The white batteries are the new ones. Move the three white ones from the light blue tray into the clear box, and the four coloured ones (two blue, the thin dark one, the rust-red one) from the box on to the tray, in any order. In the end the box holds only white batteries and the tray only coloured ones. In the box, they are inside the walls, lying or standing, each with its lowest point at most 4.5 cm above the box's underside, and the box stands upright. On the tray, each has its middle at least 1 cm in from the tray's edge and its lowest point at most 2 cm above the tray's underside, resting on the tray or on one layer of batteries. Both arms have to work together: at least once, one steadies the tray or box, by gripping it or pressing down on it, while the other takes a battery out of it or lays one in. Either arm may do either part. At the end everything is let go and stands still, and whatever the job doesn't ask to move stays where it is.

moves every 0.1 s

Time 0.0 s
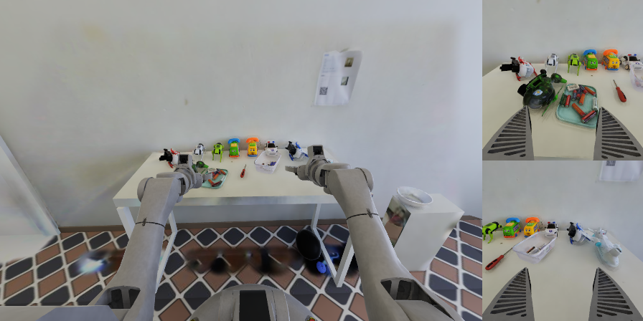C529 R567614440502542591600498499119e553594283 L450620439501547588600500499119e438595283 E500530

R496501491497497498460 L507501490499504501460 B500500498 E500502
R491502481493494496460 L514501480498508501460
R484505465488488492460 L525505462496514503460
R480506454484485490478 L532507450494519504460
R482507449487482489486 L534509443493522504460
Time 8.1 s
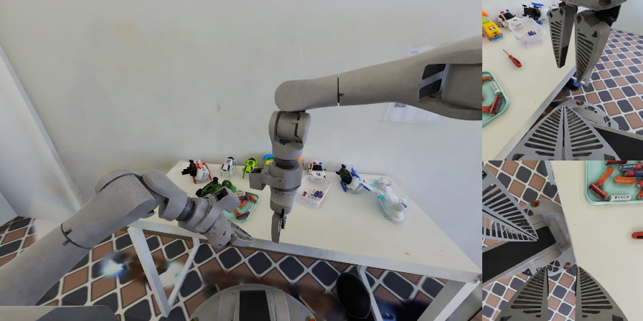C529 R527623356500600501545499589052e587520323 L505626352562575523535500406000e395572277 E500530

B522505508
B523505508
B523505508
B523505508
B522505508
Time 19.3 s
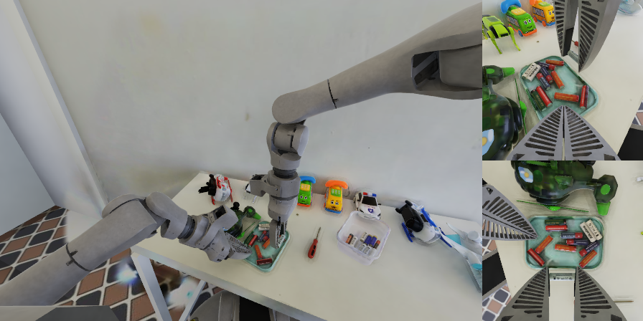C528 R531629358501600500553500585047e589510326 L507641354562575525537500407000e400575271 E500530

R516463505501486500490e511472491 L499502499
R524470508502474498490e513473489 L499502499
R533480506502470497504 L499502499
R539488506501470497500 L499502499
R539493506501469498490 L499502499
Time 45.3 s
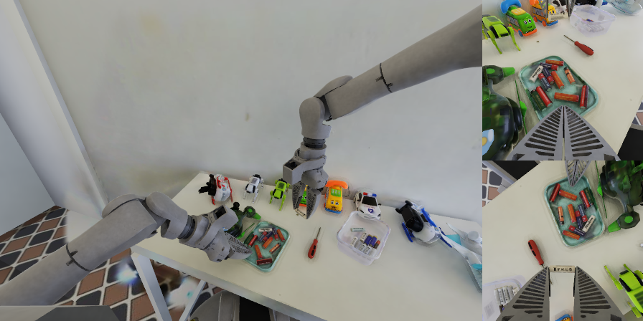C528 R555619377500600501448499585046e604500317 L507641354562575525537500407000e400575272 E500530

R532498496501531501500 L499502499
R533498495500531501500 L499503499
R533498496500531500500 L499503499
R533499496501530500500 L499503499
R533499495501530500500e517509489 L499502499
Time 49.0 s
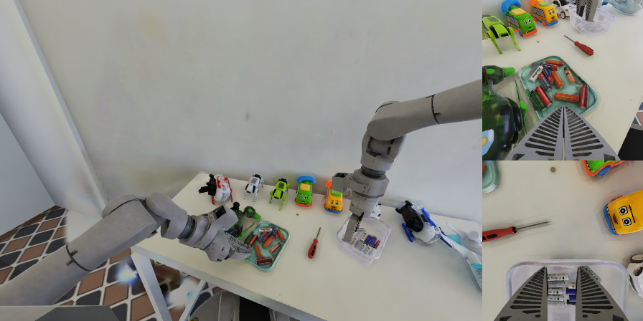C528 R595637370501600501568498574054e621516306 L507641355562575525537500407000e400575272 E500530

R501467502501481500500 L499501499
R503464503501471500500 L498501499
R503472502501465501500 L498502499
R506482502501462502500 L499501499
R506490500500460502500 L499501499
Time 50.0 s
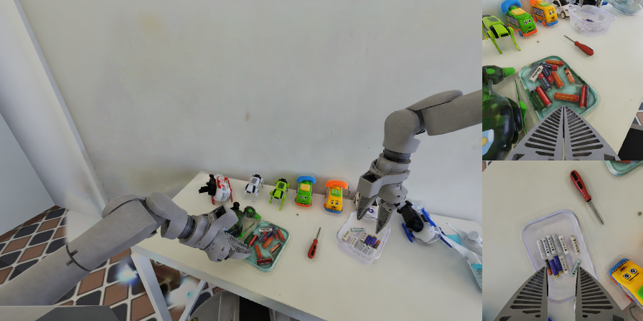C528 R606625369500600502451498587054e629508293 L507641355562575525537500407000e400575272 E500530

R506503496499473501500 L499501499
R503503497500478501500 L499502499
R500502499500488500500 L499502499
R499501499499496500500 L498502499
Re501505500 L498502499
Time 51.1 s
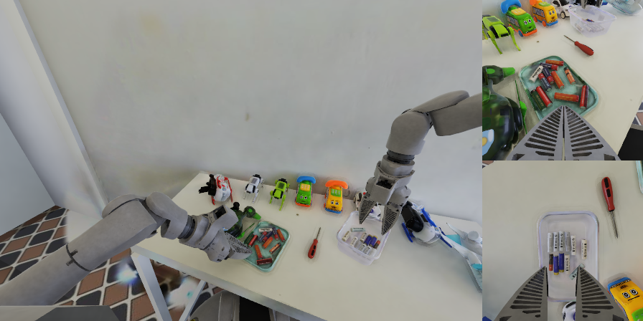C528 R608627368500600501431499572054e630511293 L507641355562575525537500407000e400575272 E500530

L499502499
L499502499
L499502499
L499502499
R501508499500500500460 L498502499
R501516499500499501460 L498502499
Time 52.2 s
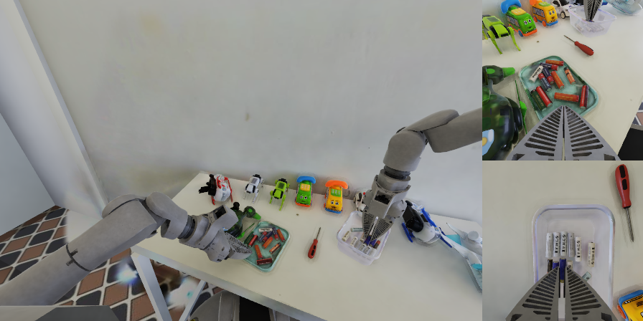C528 R608638367499600501429499570008e629515295 L507641355562575525537500407000e400575272 E500530

R500508501 L498501499
R500504502 L498501499
R500502502 L499501499
L499501499
L499502499
L499502499
L498501499
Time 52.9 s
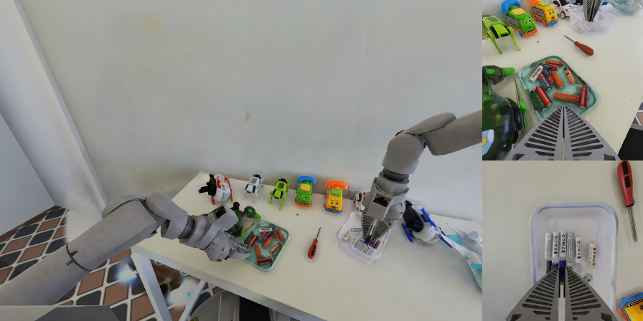C528 R608640367499600501429499570008e629516296 L507641355562575525537500407000e400575272 E500530

L499501499
L499501499
L499502499
L498502499
L499501499
R500500500500499500510 L499501499
R500501501500499500510 L499502499
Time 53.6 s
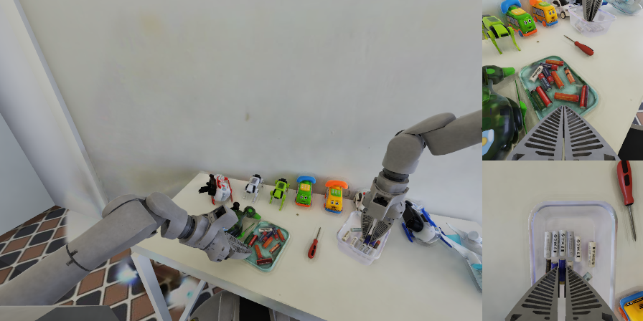C528 R608640368499600501429498570010e629516296 L507641355562575525537500407000e400575272 E500530

R500502500499499500507 L498502499
R500504499 L498501499
R499506499 L499502499
R498507498 L499502499
R497503499 L499502499
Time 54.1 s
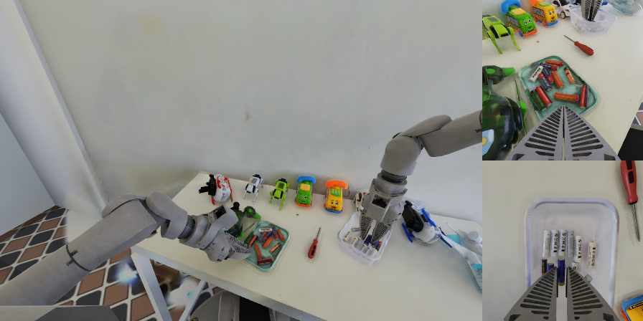C528 R608642368500600501428499570016e628517297 L507641355562575525537500407000e400575272 E500530

R498501500 L499502499
L498502499
R498499500 L498502499
R498499500 L499503499
R498499500 L499503499
R498499500 L499502499
R498499500 L499502499
L498502499
L498502499
L499501499
L499501499
R500500500500500500492 L499501499
R500500500500500500492 L499501499
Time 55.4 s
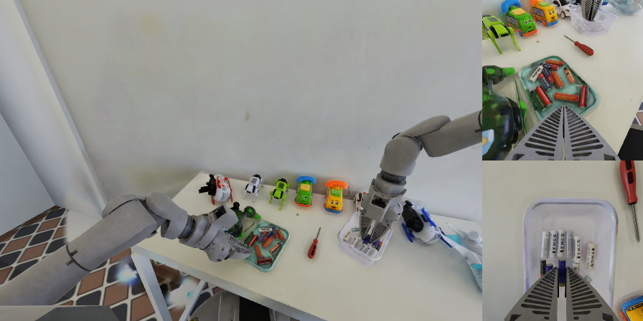C528 R608642368499600501428499570012e628517297 L507641355562575525537500407000e400575272 E500530

L498501499
L498501499
L499501499
R500500500500500500504
L499501499
R500493500 L498501499
R500486500 L498501499
R500474501
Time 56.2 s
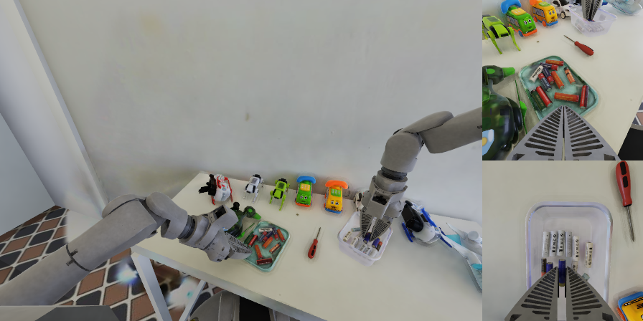C528 R608638368499600500428499570012e628515296 L507641355562575525537500407000e400575272 E500530

R501465500
R496454500
R491448500
R470464500501501500500e500484496
R451483499
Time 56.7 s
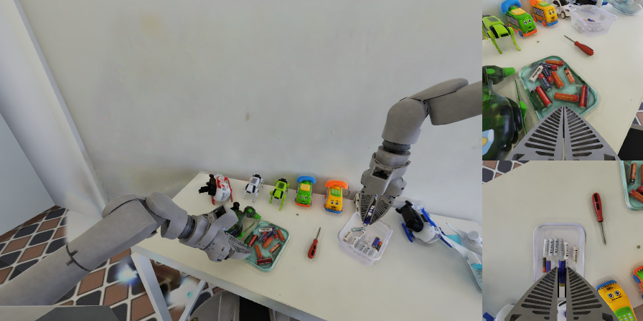C528 R602620368499600500429499570012e629508293 L507641355562575525537500407000e400575272 E500530

R438495498
R436499498500501500500
R434503496
R435504496500501499500
R435505495
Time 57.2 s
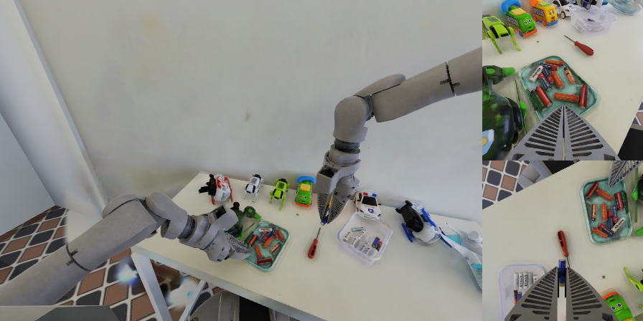C528 R565617366498600501430497572012e618502305 L507641355562575525537500407000e400575272 E500530

R435506495500501499500 L499500499
R436507495
R436507495
R447515496499501499500 L499501499
R459523497 L499501499
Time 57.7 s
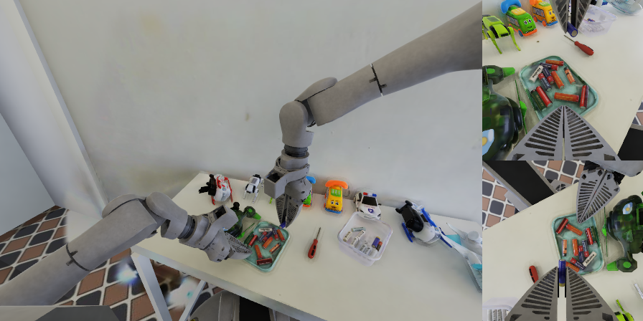C528 R534620364498600501432498573012e601502319 L507641354562575525537500407000e400575272 E500530

R473530498 L499502499
R481534498 L499502499
R490536498 L499502499
R495536498 L499503499
R500528500 L499503499
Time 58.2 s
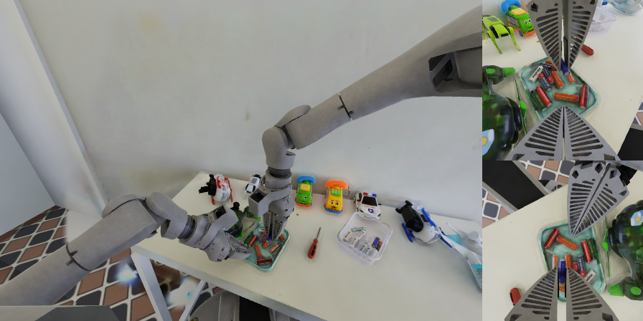C528 R526633363497600501432498573012e593510325 L507641354562575525537500407000e400575272 E500530

R503520500 L499503499
R503511502 L499502499
R504506502e501508501 L499502499
R504504502e502507500 L499502499
R503503500 L499502499
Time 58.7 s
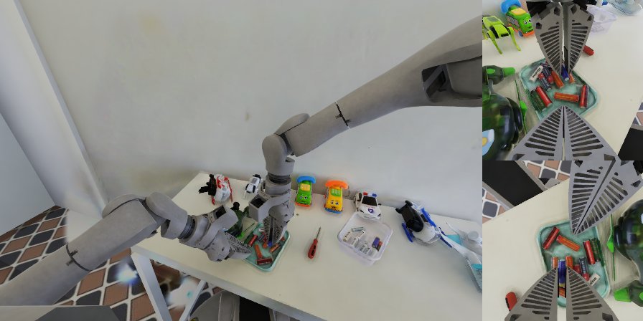C528 R527637363498600500432498573012e593513325 L507641355562575525537500407000e400575272 E500530

R502503501 L499502499
R502502501 L499502499
R501502501 L499502499
L499502499
L499502499
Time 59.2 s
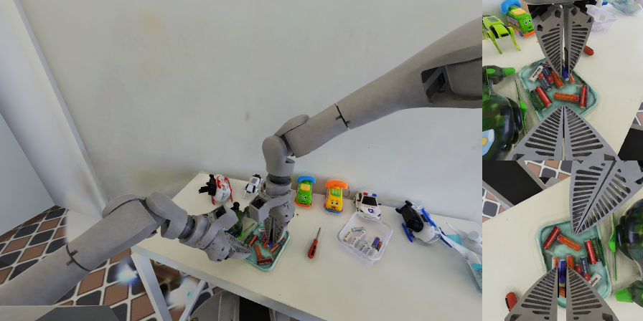C528 R527638363498600501432498573012e593514325 L507641355562575525537500407000e400575272 E500530

L499502499
L499502499
R500500500500500500514 L499502499
R500500500500500500512 L499502499
R500500500500500500508 L499502499
L499502499
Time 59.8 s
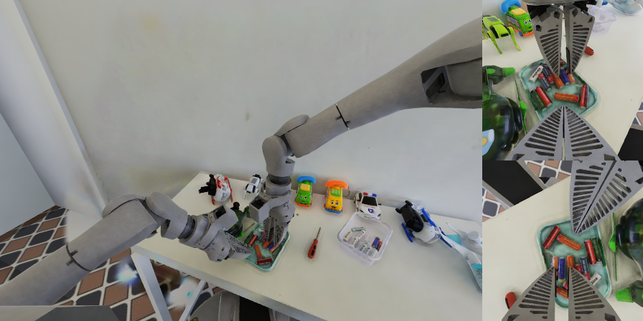C528 R527638363498600501432498573022e592514325 L507641355562575525537500407000e400575272 E500530

L499502499
L499502499
R499493503500506500500 L499502499
R498487505500511500500 L499502499
R494489516500523500500 L499502499
R491493526500533500500 L499502499
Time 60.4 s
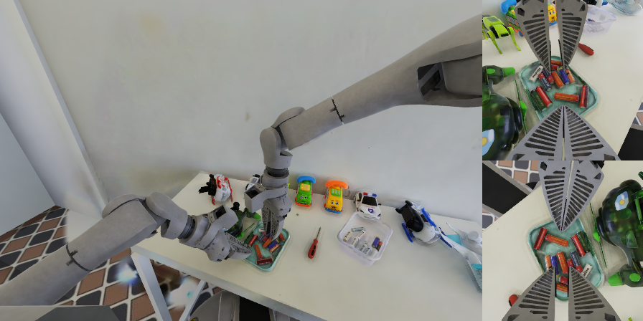C528 R525634367498600501445498584022e591514326 L507641355562575525537500407000e400575272 E500530

R491500528500534499500 L499502499
R491503527499532499500 L499502499
R492505518499524500500 L499502499
R495506510499517500500 L499502499
R498504503499509500500 L499502499
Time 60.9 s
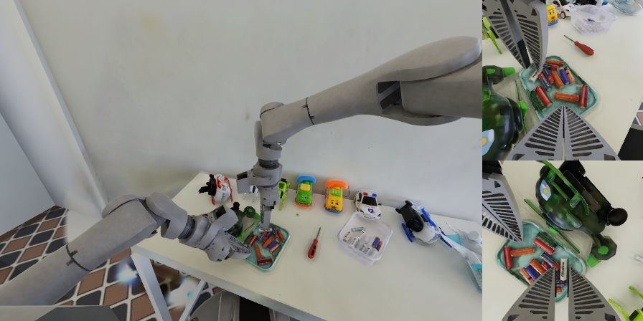C528 R521634378499600501492499600022e579522329 L507641355562575525537500407000e400575272 E500530

R499503500e499508500 L499502499
R499501498e501505500 L499502499
R501502498 L499502499
L499502499
L499502499
L499502499
L499502499
R498503499500500500494 L499502499
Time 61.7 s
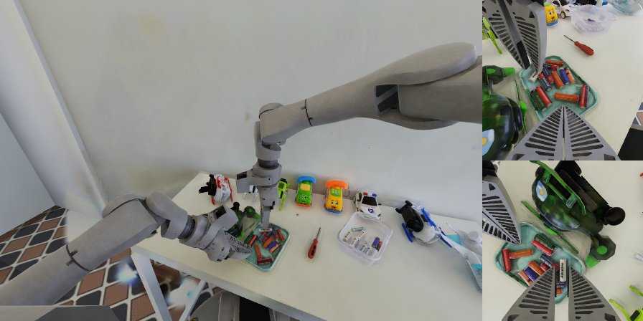C528 R521635378499600501494499600021e579524329 L507641355562575525537500407000e400575272 E500530

R495505499500500500494 L499502499
R494507500 L499501499
R493506501 L499501499
R493506501 L499502499
R493506502501501500500 L499502499
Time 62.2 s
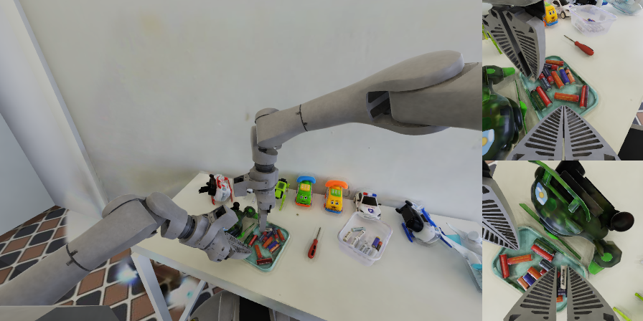C528 R519638378499600501494499600016e576526330 L507641355562575525537500407000e400575272 E500530

R495505502 L499501499
R497504501 L499501499
R498504500 L499501499
R498504501 L499501499
R499504501 L499501499
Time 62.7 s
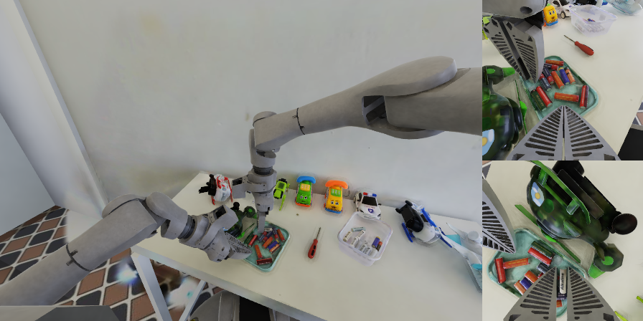C528 R518640378500600501495498600016e575528330 L507641355562575525537500407000e400575272 E500530

R499505500 L499501499
R499506500 L499502499
R500507499 L499502499
R500504501 L499502499
R500502501 L499502499
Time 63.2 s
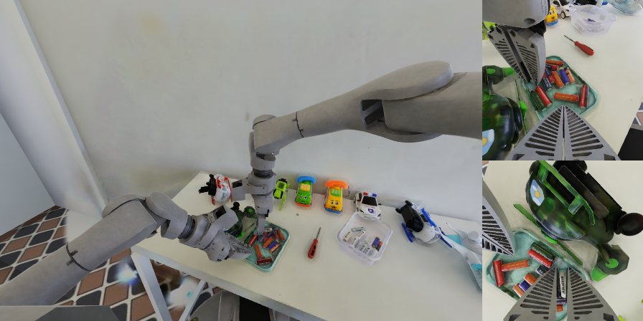C528 R517642378499600501495499600016e575529330 L507641355562575525537500407000e400575272 E500530

R500500502 L499502499
L499501499
L499501499
L499502499
L499502499
L499501499
L499501499
L499501499
R501500501500500499492 L499501499
R501500500500500499492 L499501499
R500500499499500500495 L499501499
L499501499
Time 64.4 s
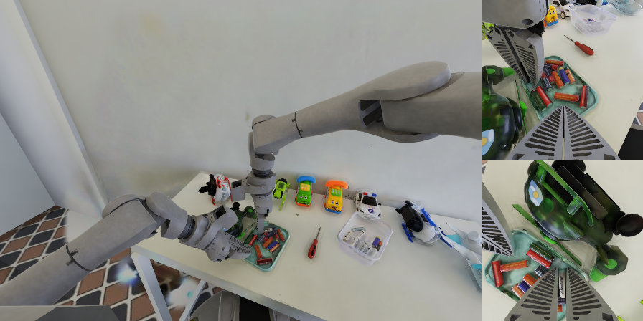C528 R517642378500600501495499600012e574529330 L507641355562575525537500407000e400575272 E500530

L499501499
R500500500500500500504 L499501499
L499501499
R500494500 L499501499
R500487500 L499501499
R501473500 L499501499
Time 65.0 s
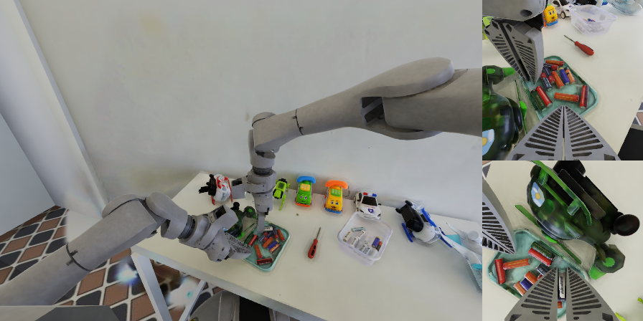C528 R518639378500600501494499600012e575527330 L507641355562575525537500407000e400575272 E500530

R500463500 L499501499
R506455499 L499501499
R513451497500502501500 L499501499
R529461494498513504500 L499502499
R540472491497524508500 L499502499
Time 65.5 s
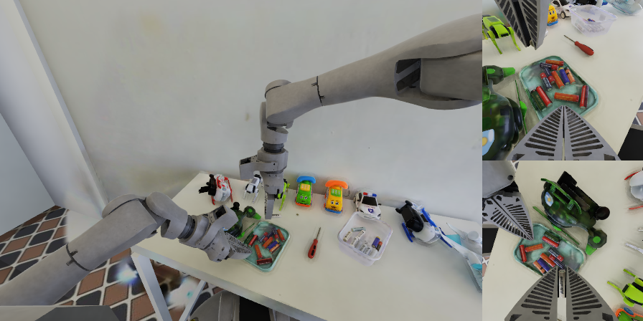C528 R526621375497600499505501600012e586516327 L507641355562575525537500407000e400575272 E500530

R556486489496529508500 L499502499
R565495486495529508500 L499502499
R567499484495529509500 L499502499
R566500483495529509500 L499502499
R567500483495530509500 L499502499
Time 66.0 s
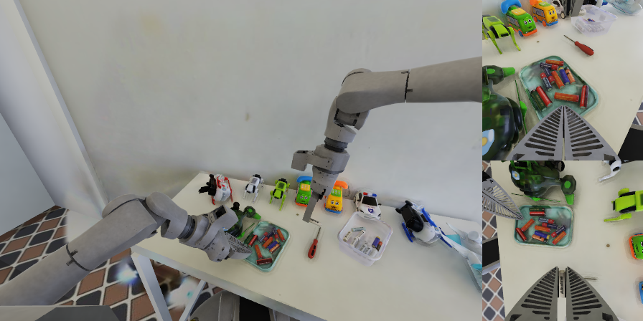C528 R557619368481598496551513585012e615521312 L507641355562575525537500407000e400575272 E500530

R566500483495530509500 L499502499
R565501483495528508500 L499502499
R562501484495527508500 L499502499
R545507488496520506500 L498502499
R527511492498513505500 L498502499
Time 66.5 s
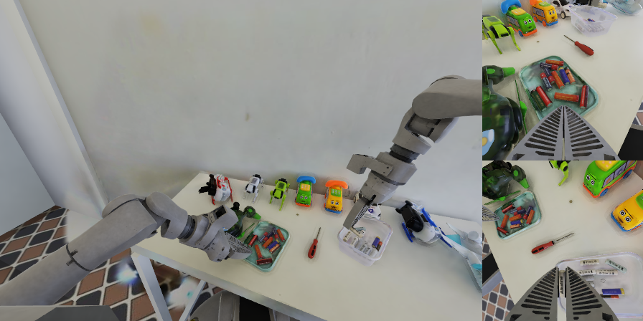C528 R585621362469595500579526556012e631527293 L507641355562575525537500407000e400575272 E500530

R509523495499506503500e505503490 L499502499
R503533498e501503497 L499502499
R499528507 L499502499
R498530504 L499502499
R498526498 L499502499
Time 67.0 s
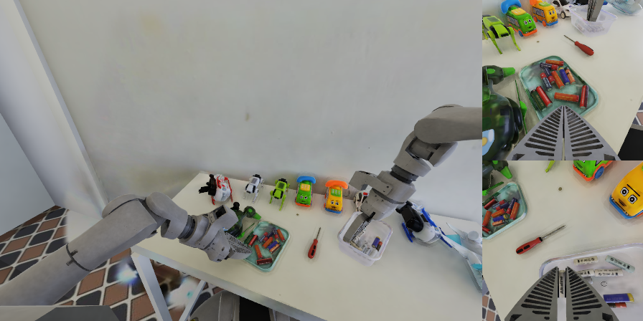C528 R587635361467595500580527553012e631529291 L507641355562575525537500407000e400575272 E500530

R498518498 L499502499
R498508499 L499502499
R498503499 L499502499
R498501499 L499502499
R498501499 L499502499
R498500499 L498502499
R498500500 L498502499
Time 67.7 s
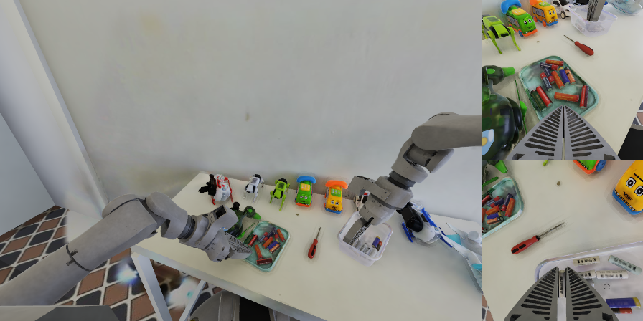C528 R587638361467594500580528553012e631531292 L507641355562575525537500407000e400575272 E500530

L499502499
L499502499
L499502499
L499502499
R500500500500500500514 L499502499
R500500500500500500508 L499502499
R500500500500500500505 L498502499
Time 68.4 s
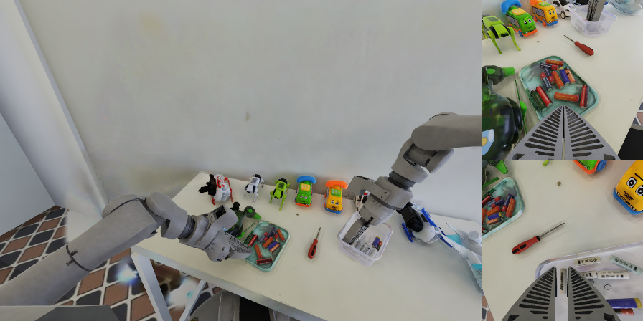C528 R587638361467594500580528553020e631531292 L507641355562575525537500407000e400575272 E500530

L499502499
L499502499
L499502499
R502494500500499499500 L498493499
R505488501500498498500 L498484499
R520488503501494492500 L490469496
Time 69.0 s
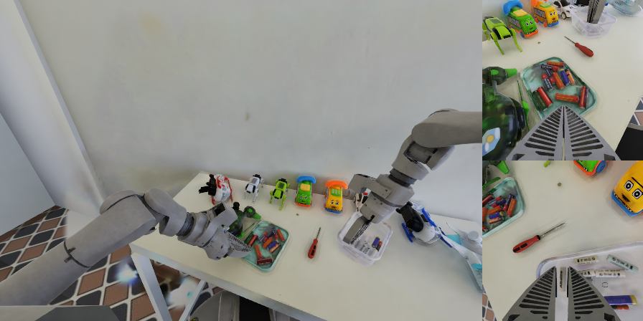C528 R587637361468595500580527554020e631530292 L506639354561575525537500407000e400574272 E500530

R533491505502491486500 L483461493
R538493507502490485500 L473460487
R541495508502489485500 L467462482
R537496508502490486500 L468468482
R530496508502492489500 L473475482e483474481
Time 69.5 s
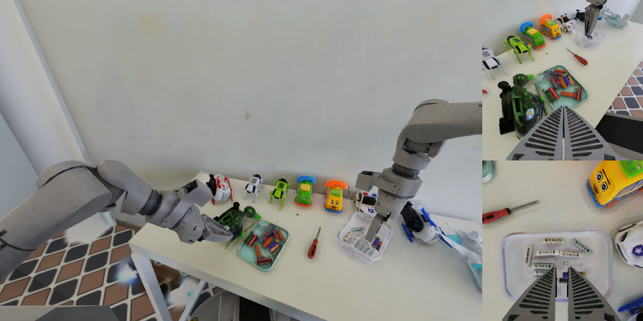C528 R608635364495600500573504569020e630525294 L492617350562574525537501407000e391564264 E500530

R521498505501495492500 L482483486e487479486
R514499504501497495500e498490503 L487489491
R507499503501498498500e499492502 L495494494
R501494508 L500498495
R500496505 L502499496
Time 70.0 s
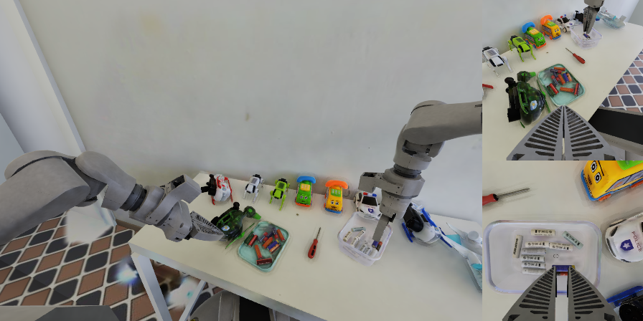C528 R613636365501600501570499572020e630523295 L487613347561575525538500407000e388558260 E500530

R500497503 L502498497
R500497502 L502498497
R501497502 L502498497
R501498501 L501499498
hold
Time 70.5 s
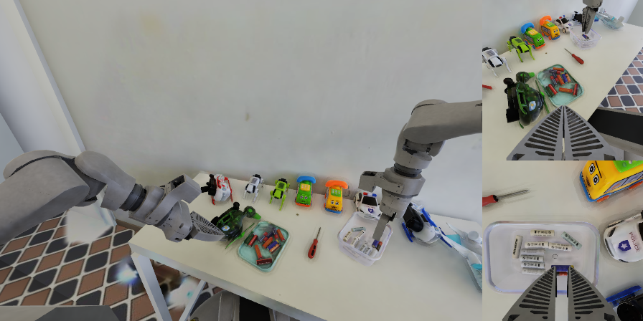C528 R613635365501600501570499572020e630523295 L487613347561575524537500407000e388558260 E500530

hold
hold
R500502501500500500537
R499505502499500500537
R499506502499500500520
R497506502
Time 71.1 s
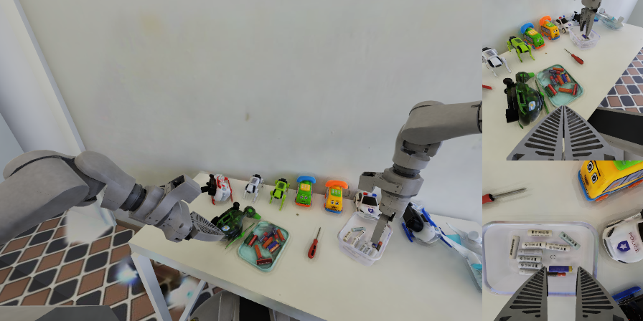C528 R614636366501600501570499572055e629523296 L487613346562575524537500407000e388558260 E500530

R496507502
R496506501
R498507500
R498507501
R497508500
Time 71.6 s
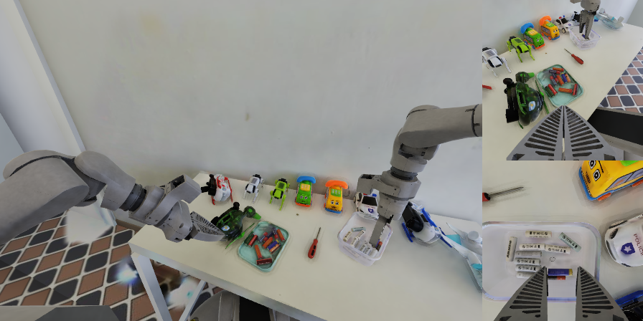C528 R614639367501600500570499572055e628524297 L487613346562575524537500407000e388558260 E500530

R497508500
R498508500e498498503
R498508500e498497503
R499503502
R499501502
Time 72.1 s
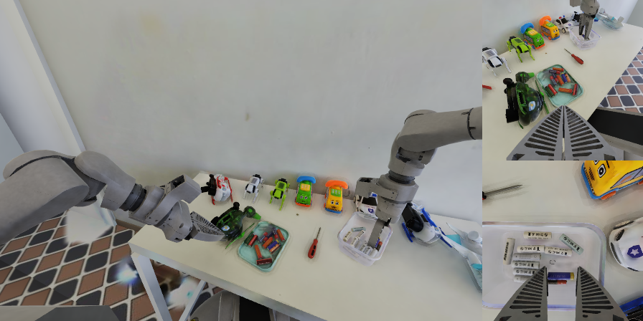C528 R613642367501600500570499572055e628524298 L487613346562575524537500407000e388558260 E500530

hold
hold
R499501499
R499501499
hold
hold
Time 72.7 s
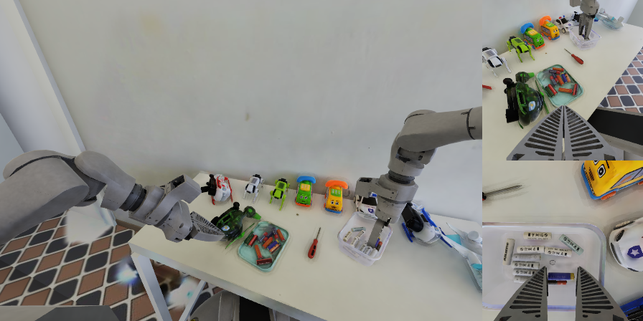C528 R613642367501600500570499572055e628524298 L487613346562575524537500407000e388558260 E500530

hold
R500501500500501500485 L500500500500500500540
R500500500500501500485 L500500500500500500540
R500500499500500500493 L500500500500500500540
R500500499500500500493 L500500500500500500526
